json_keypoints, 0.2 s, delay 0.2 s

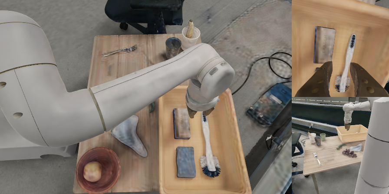R 744 -173 139, 16 -3 -99, 98 9 15, 51. Camera 543 -423 774, 2 46 -89, 100 -6 -1
{"arm": {"points": [724.8, -169.8, 257.1, 708.5, -176.5, 133.2, 778.8, -170.0, 144.2]}}

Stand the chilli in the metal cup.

{"arm": {"points": [654.8, -98.8, 317.7, 634.6, -118.3, 194.6, 708.6, -93.0, 203.6]}}
